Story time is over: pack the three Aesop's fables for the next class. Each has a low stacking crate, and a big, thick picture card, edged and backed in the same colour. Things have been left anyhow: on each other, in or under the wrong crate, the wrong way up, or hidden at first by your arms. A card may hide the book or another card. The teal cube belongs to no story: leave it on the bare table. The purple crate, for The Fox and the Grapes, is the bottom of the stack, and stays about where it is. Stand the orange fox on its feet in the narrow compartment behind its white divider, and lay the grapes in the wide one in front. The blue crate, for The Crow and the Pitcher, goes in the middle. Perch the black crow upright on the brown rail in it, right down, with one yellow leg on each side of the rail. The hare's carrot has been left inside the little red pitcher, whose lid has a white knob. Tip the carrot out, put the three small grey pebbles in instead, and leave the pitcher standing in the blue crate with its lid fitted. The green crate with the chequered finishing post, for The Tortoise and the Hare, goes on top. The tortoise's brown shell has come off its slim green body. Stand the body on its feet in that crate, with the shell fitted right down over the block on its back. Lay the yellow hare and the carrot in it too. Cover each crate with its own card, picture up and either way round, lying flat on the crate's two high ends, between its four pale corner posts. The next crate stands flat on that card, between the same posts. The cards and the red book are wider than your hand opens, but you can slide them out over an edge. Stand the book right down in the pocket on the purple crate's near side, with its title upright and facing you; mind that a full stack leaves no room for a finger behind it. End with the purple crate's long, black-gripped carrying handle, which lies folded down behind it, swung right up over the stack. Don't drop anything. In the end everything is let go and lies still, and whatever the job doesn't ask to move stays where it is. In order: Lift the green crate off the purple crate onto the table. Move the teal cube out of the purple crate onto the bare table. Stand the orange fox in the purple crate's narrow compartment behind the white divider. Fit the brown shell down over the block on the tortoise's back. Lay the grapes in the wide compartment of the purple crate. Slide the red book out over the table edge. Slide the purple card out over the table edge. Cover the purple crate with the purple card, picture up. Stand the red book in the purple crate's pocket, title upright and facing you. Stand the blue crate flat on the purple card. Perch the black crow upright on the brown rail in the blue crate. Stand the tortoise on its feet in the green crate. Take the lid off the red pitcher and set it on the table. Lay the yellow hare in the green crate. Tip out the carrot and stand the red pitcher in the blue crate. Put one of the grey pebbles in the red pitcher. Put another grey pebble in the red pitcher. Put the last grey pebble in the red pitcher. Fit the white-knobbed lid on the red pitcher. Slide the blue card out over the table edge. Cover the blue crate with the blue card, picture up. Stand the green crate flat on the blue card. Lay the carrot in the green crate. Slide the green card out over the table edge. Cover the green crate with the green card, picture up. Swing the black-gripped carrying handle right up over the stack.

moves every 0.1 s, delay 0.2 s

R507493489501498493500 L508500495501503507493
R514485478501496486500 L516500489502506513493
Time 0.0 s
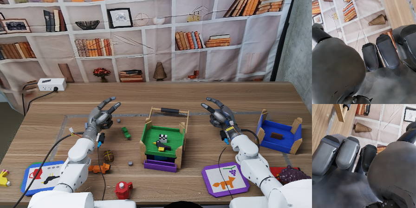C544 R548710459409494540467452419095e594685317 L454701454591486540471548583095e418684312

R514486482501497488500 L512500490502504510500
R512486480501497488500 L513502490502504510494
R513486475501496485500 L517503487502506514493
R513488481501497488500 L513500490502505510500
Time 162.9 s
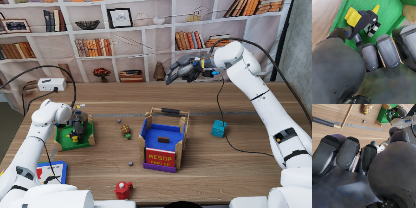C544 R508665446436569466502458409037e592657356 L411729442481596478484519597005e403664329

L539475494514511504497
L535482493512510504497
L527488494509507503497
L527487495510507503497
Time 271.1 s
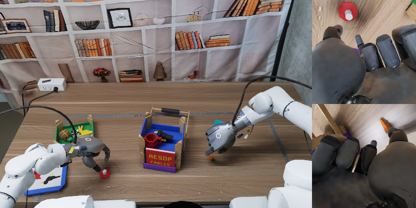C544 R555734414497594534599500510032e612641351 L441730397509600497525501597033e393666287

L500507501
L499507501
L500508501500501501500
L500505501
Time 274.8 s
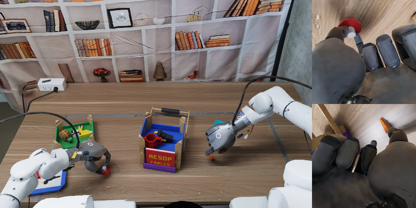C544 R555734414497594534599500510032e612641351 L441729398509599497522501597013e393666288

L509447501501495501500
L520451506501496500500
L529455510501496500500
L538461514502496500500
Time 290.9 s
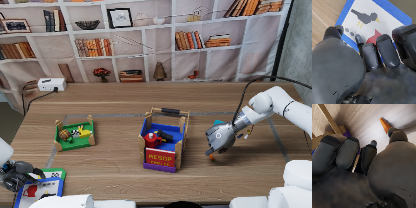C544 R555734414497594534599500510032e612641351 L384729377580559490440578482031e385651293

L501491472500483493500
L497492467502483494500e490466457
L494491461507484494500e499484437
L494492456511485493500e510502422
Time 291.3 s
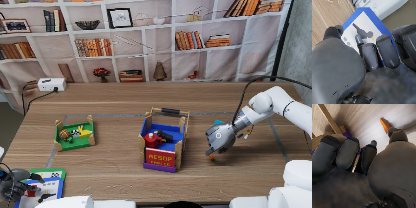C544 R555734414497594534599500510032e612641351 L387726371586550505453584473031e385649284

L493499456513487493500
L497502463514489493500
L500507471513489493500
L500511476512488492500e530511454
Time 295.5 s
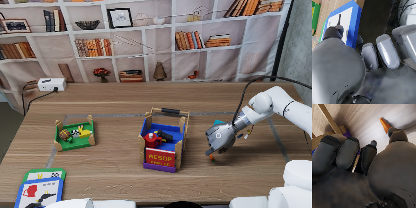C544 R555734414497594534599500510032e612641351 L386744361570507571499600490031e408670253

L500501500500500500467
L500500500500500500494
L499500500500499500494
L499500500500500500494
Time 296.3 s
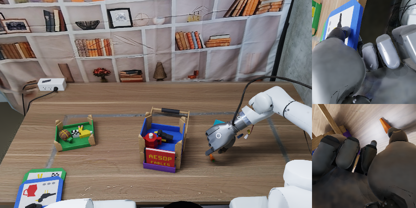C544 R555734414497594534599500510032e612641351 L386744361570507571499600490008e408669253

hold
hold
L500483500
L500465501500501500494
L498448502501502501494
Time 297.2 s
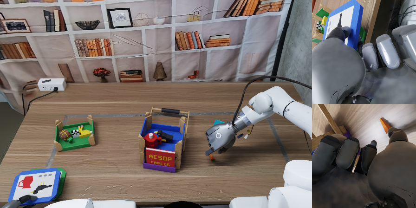C544 R555734414497594534599500510032e612641351 L387718362573506568501600491008e403662251

L519451506499509501494
L528463513500510501494e482478509
L527479513500509502494e483479509
L530489510499509501494
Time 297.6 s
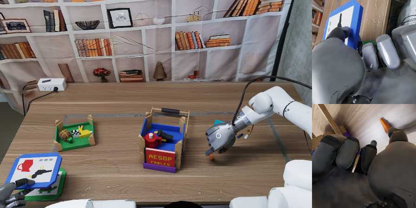C544 R555734414497594534599500510032e612641351 L394701365580506560500600490008e396654252

L521494506499507500494
L523495508500507500494e488480508
L530494512500508499494e485476511
L536497511499510499494
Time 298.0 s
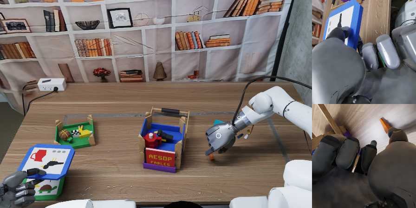C544 R555734414497594534599500510032e612641351 L403697369585507552498600490008e391648256

L523501506498507500494
L524497508499506500494e489480513
L529495512500507500494e488475517
L535497511499509500494
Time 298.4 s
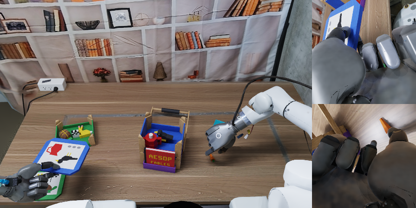C544 R555734414497594534599500510032e612641351 L414696374590506543499599490008e386641261

L524500506499506500494
L524498508500505500494
L529495512500505500494e494486520
L536493514500506500494e493484526
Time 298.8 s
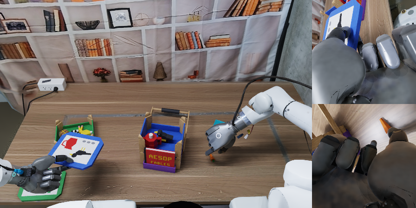C544 R555734414497594534599500510032e612641351 L425695378593506535498599488008e383635269

L524498507500505501494
L524499507500504500494
L530497511
L536495514500503500494
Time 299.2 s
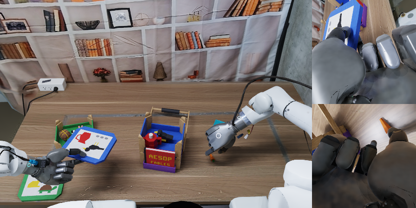C544 R555734414497594534599500510032e612641351 L437693383595505530498599489008e381630277

L525497508500503501494
L524497509
L530496512e500498520
L537495512e501496525
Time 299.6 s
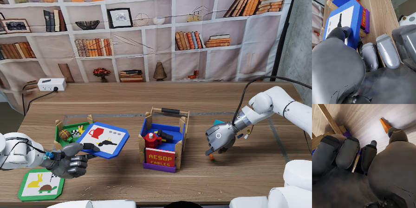C544 R555734414497594534599500510032e612641351 L448692388596506528497599488008e380628284

L525496509
L524495510
L530497512500499501494
L536496512500499501494
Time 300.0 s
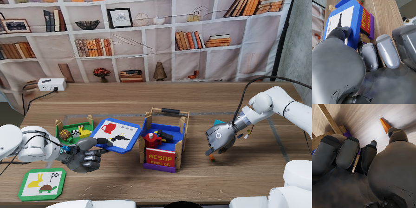C544 R555734414497594534599500510032e612641351 L459691392596506528497599488008e380627292

L526494510
L529489516503498501494
L534489518503496501494
L539488518503496500494e508544525
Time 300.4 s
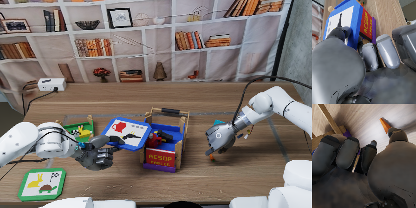C544 R555734414497594534599500510032e612641351 L468692395595508530496599486008e381631298

L532488514502498500494e509544519
L538483513502499497494
L534488516502496500494
L541490514502496499494
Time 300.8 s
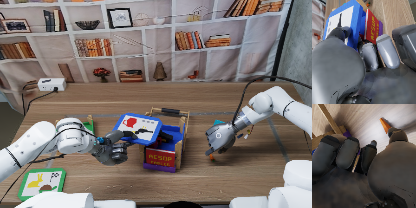C544 R555734414497594534599500510032e612641351 L480691402592510537495599487008e383642308

L530491508
L526494509502499501494
L528498513501496501494
L532498511501497501494
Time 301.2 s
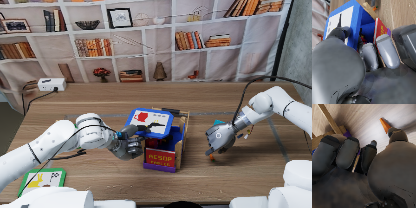C544 R555734414497594534599500510032e612641351 L491690406590509542497599487008e387643320

L528496510502498501494
L518502506
L509507504e506493514
L505511503e504495510
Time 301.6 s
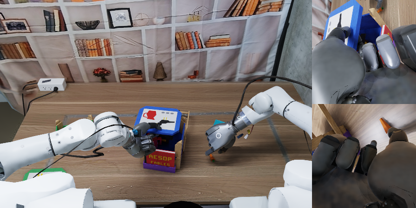C544 R555734414497594534599500510032e612641351 L499691409589509545496599488008e389639330

L504509502
L503506503
L503505502
L503506502
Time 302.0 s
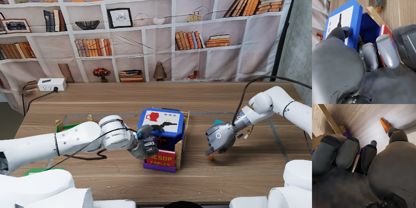C544 R555734414497594534599500510032e612641351 L501695410589509545496599488008e390638333

L504507501e503495507
L503507501e503493508
L501503501
L501498502
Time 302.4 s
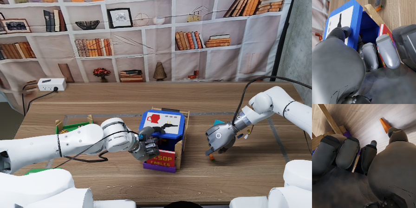C544 R555734414497594534599500510032e612641351 L502699410589509544496599487007e391638334

L501497502
L502497502
L502497502
L501498502
L500498501
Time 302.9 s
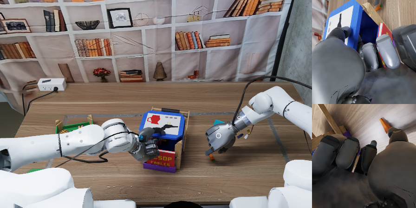C544 R555734414497594534599500510032e612641351 L502699410589509544496599488007e391637335

hold
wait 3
L501501500501501502494
L501502500503502503494
L501505499
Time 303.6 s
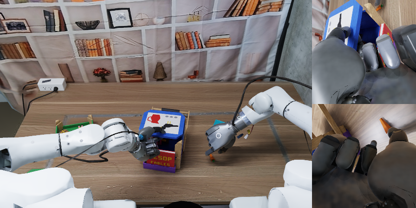C544 R555734414497594534599500510032e612641351 L502698411589509544495599489007e391637335

L501509497
L501508497e501495504
L500509498e501493505
L499508500
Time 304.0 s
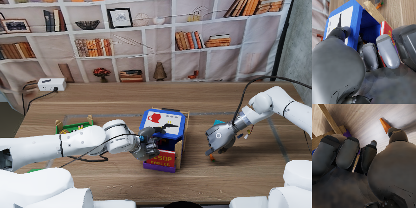C544 R555734414497594534599500510032e612641351 L502700410590510543494599491007e392637336

L500506501
L500507500
L500508500
L500508499e502496504
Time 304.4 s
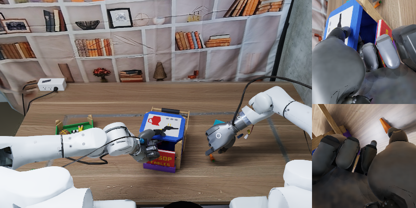C544 R555734414497594534599500510032e612641351 L502702411590510543493599491007e392636337

L500508498e502494505
L499507498
L499507499
L499508499
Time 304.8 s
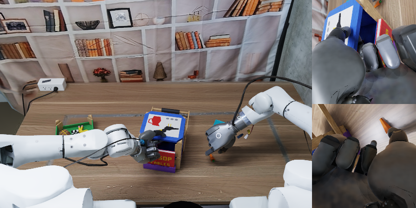C544 R555734414497594534599500510032e612641351 L502703411590509543494599492007e392635338

L499507499
L499506498e501497503
L499505498e501497502
L499504498
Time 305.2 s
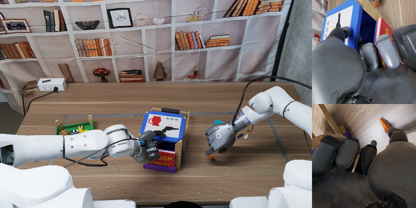C544 R555734414497594534599500510032e612641351 L502704411590509543494599492007e393635339

L499503499
L499503499
L499502499
L499502499
L499502498
L498501498
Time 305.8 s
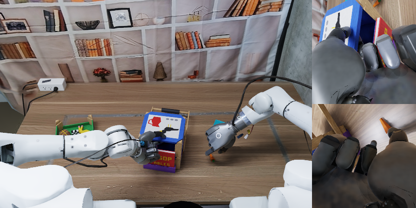C544 R555734414497594534599500510032e612641351 L502705410590510543493599491007e393634339

L499499499497500500495
L499499499494500501495
L500499500496500501495e503489507
L500498501e502492505
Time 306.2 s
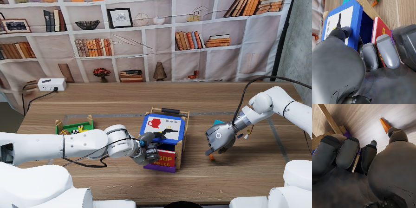C544 R555734414497594534599500510032e612641351 L502705410590512543493599486007e393633340

hold
hold
hold
hold
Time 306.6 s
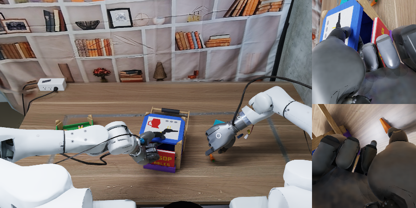C544 R555734414497594534599500510032e612641351 L502705410589513543493599485007e393631341

L500499500500500500514
L500500500500500500514
L500500500500500500510
hold
hold
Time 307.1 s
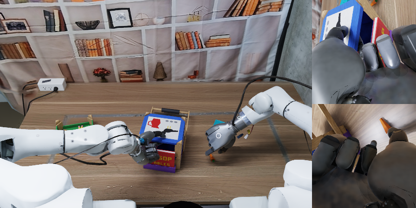C544 R555734414497594534599500510032e612641351 L502705410589513543493599485016e393631340

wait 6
L498500491
L496500482
L495493474501502503500
L495486470502505505500
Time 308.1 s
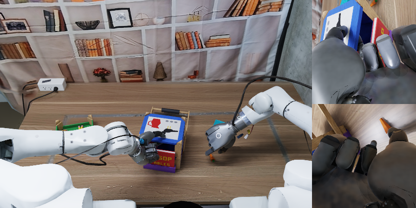C544 R555734414497594534599500510033e612641351 L501705407589513543492599486016e392630339

L499471473504509508500
L499461477506512512500e497459503
L497460487509513513500e501443509
L491464494510514514500
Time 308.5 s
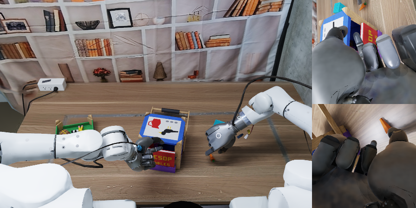C544 R555734414497594534599500510033e612641351 L500695395592524532477597492016e389621336

L482477502509513514500
L477485509509513514500
L471497516508511513500e497474490
L468503521508510512500e498477492
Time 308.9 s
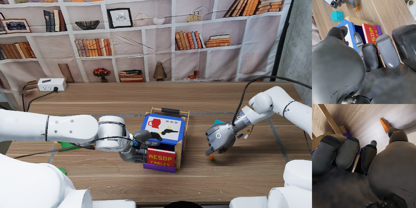C544 R555734414497594534599500510033e612641351 L495688394591538518460591507016e389608336

L476504515505506509500
L478506515504506508505
L475510516504509509505
L473511517504507508500
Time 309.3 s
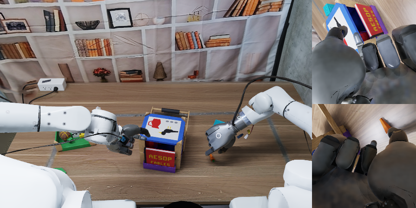C544 R555734414497594534599500510033e612641351 L485690399586549510450584521018e388602333

L473511517504506508500e501490498
L472513517504508510500e502489500
L473510516504507510500
L474510516504507509500
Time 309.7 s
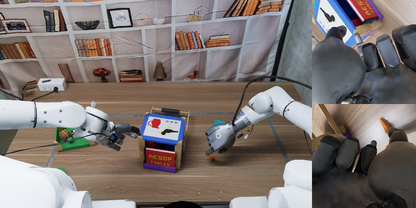C544 R555734414497594534599500510033e612641351 L473695407579561503441574533020e388600332

L472513517505509509500
L474512515504507508500
L474513514503507509506
L472513516504508510506
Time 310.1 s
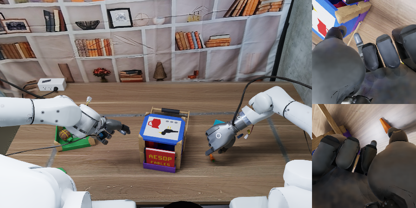C544 R555734414497594534599500510033e612641351 L463699413570571498437563546021e388599332

L475511514504507508500
L474513513504507508500
L472514516504508510500
L475512514503507509500
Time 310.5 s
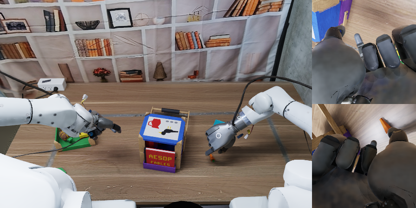C544 R555734414497594534599500510033e612641351 L452703419560580496436551557024e389598333

L475512514504508508500
L472515515505509509500
L474514513503507509500
L474515512503507509505
